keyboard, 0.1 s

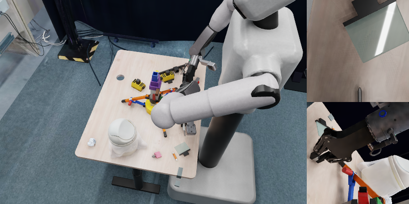R 171 994 837, -36 16 -92, -53 -85 6, 14. L 162 1104 673, 1 100 -2, -100 0 -6, 12. Camera 1121, 0 80 60, 100 0 0

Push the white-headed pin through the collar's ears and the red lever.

R> r1 i1 q1 j3 x14 L> a1 r14 i1 q1 x12
